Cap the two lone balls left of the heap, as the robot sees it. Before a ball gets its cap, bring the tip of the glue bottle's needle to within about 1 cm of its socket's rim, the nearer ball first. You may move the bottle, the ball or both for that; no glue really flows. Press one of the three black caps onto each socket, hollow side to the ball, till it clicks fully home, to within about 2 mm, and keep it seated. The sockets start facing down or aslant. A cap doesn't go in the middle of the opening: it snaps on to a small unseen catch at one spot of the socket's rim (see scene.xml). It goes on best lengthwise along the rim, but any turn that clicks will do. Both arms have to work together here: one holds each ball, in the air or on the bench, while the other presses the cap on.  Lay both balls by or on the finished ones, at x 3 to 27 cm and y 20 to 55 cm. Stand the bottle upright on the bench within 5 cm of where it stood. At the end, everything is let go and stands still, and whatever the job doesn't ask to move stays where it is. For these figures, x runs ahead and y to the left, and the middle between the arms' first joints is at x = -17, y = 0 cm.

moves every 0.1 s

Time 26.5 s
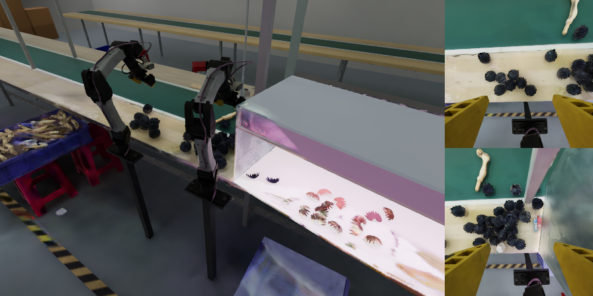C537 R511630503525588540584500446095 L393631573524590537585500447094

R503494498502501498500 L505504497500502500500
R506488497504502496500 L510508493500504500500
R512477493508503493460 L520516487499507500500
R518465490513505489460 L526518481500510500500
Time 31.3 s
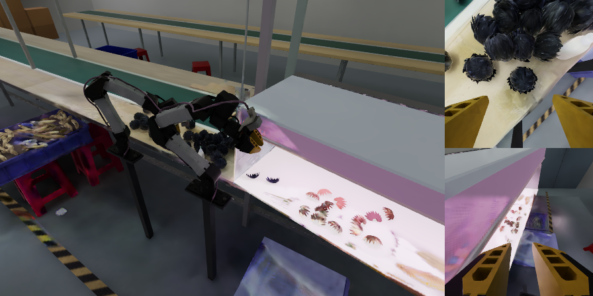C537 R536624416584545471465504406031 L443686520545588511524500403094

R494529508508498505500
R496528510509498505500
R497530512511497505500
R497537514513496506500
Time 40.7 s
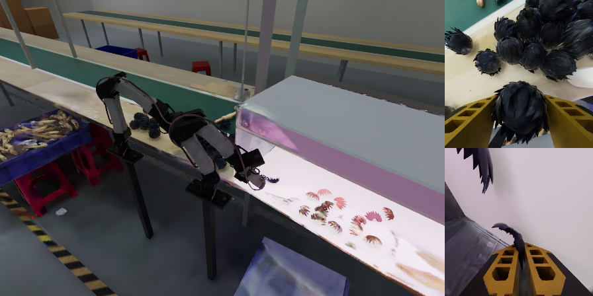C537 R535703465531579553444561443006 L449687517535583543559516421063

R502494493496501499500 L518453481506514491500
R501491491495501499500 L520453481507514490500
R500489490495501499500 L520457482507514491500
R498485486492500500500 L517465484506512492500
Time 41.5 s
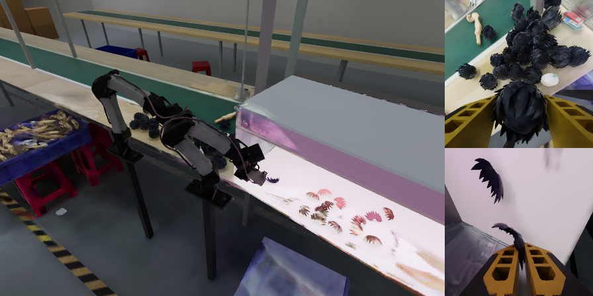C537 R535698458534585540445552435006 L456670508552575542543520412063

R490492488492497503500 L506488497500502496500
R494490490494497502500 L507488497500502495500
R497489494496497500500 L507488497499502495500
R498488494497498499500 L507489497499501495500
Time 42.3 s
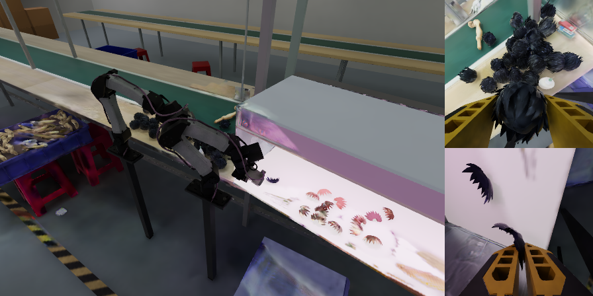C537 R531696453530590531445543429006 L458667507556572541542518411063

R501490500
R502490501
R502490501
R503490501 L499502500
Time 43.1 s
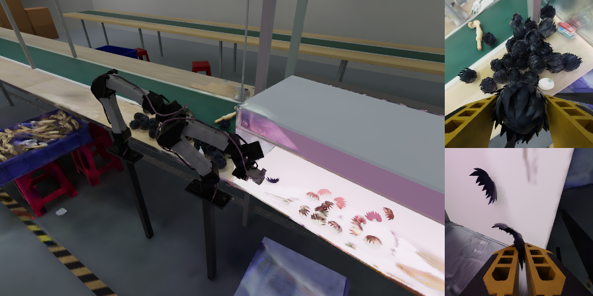C537 R532694452531590531446543428006 L458667507556572541542518411063

R500499502 L499502500
L499502500
L499502500
L499502500
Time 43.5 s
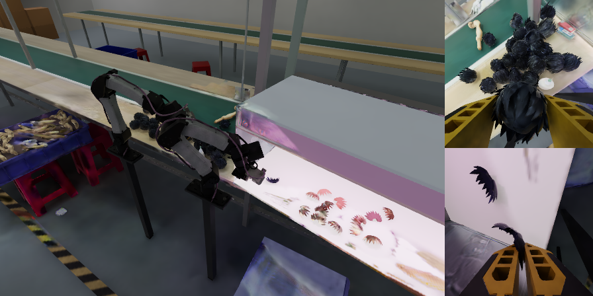C537 R532694453530590532446544428006 L458667507556572541542518411063

L499502500
L499502501
L502502499500500500490
L504502498
L512502494498500497490
L519502491498500496490
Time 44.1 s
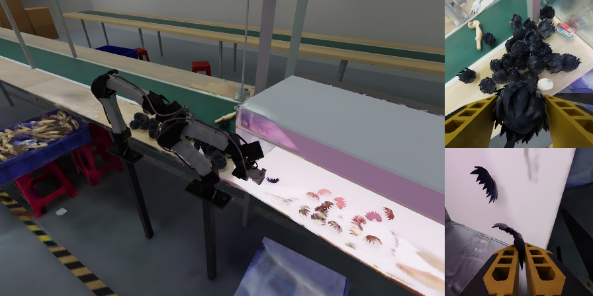C537 R532694453530590532446544428006 L458667507556572541542517411062

L525502488497500494490
L529499486496500492490
L532496485495500490490
L533494485495500489490
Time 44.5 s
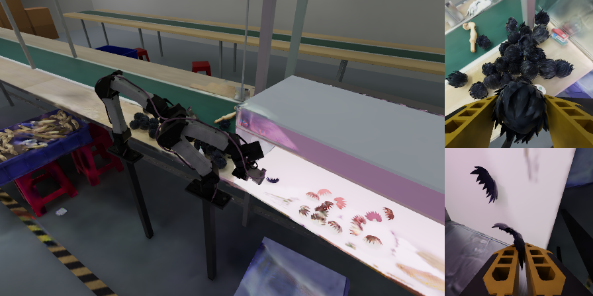C537 R532694453530590532446544428006 L465669503560570539543513411062

L526495488496500492490
L524496489497500493490
L522496490497500493490
L520497490497500494490
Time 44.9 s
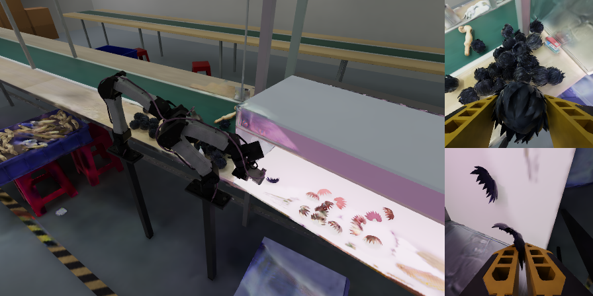C537 R532694453530590532446544428006 L471669501564567537544508411062

L517499492497500495490
L516500493498500495490
L513500494498500496490
L512501494499500497490
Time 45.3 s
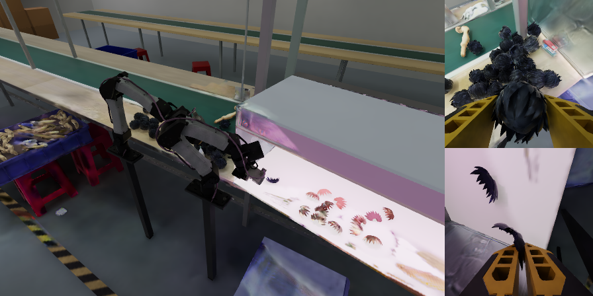C537 R532694453531590532446544428006 L473670499566566537544506411062

L510501495
L510501495
L511499495
L512498494
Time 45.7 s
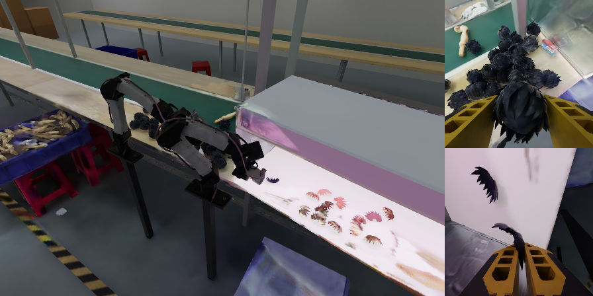C537 R532694453531590532446544428006 L474671499566566537544506411062

L512497494
L510497495
L509498496
L508498496
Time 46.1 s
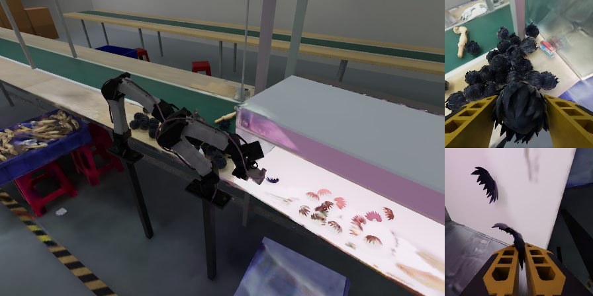C537 R532694453531590532446544428006 L476670498566566537544505411062

L507499497
L506499497
L506499498
L506499498
L505499498
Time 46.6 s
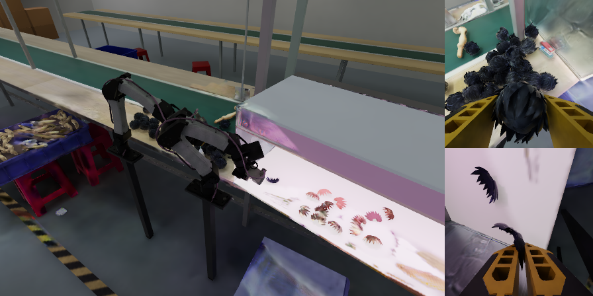C537 R532694453531590532446544428006 L477670497566565537544505411062

L504499498
L502499499
hold
hold
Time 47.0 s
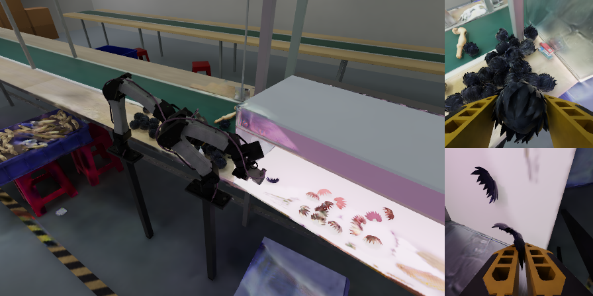C537 R532694453531590532446544428006 L477670497567565537545505411062

hold
R498500493498501498500 L500497500
R497499486497502496500 L499494500
R494491470494505491500 L496486504499499500490
R489487459490506489500 L492480507498499500490
R488477455486506489500 L487478516493496499490
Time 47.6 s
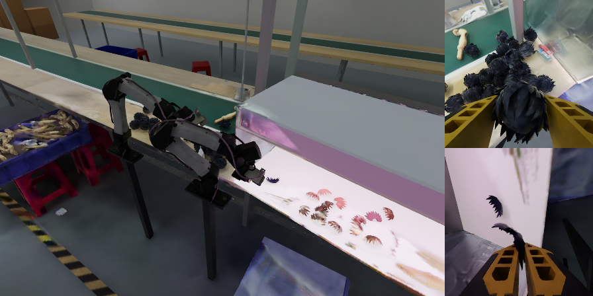C537 R534688443547585523446549432006 L478667497567565536545504411062

R488471457483504491500 L483475523489494496490
R494459461481503492500 L482477531483491493490
R498451463480504492500 L480485535479490492490
R497447467480504492500 L479496533477490493490
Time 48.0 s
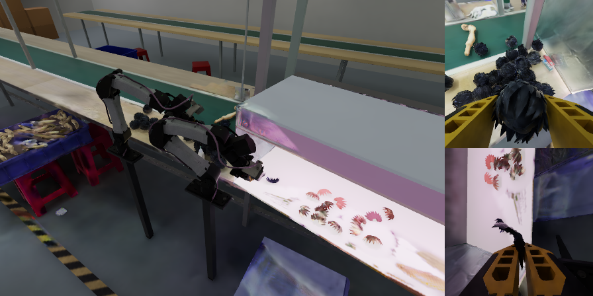C537 R535672429561579504447544428006 L473659508569564535554487417062

R495447468480505493500 L481500529476490492490
R492446469480506492500 L483498526475491491490
R491445470480506491500 L484495525474491489490
R491443472479506490500 L484493524474491488490
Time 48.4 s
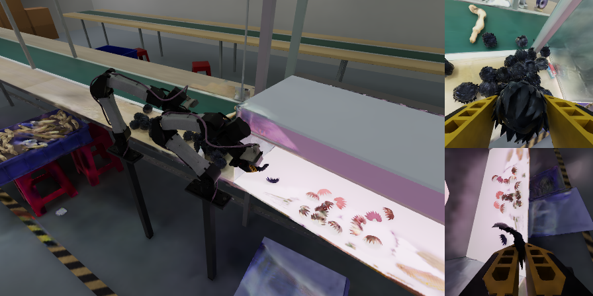C537 R535652419570569484446537425006 L468659520570565531563466430062

R493442473479506490500 L484493523475491487490
R496440478479504489500 L483494521475491487490
R497438480480504488500 L483495521475491487490
R501434486479501487500 L482494521475491486490
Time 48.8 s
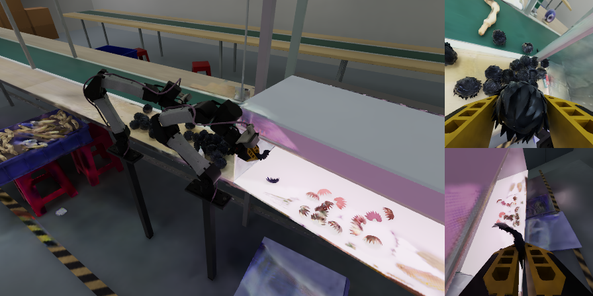C537 R533632413578554468446530421006 L463657530573562528566444450062

R504431489478500485500 L482494521476491485490
R510430495477496484500 L482494519476492485490
R513430500476494484500 L482493518476492485490
R518434512477488485500 L482493518476492484490
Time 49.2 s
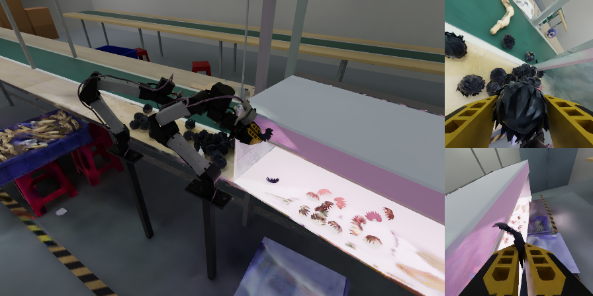C537 R535611413587534463455521413006 L456656541577558527564428473062

R520437521478485486500 L482493518477492484490
R519446532480481489500 L481494517477492484490
R518455538482479491500 L481493516477493484490
R513467543484478495500 L480492515478493483490
